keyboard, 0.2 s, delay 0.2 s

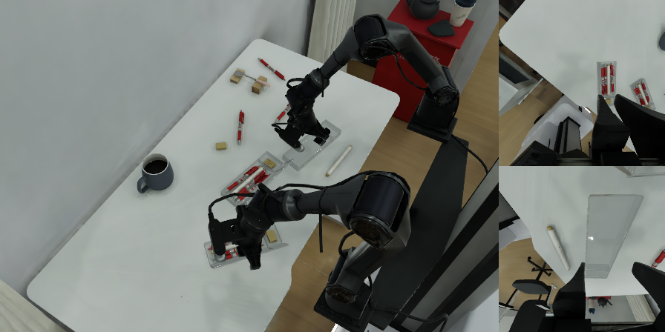R 189 1160 940, 27 94 22, -71 4 70, 83. L -21 1019 491, -21 97 9, -24 -14 96, 24. Camera 1232, 0 82 58, 100 0 0

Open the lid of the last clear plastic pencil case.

L> d2 r2 s6
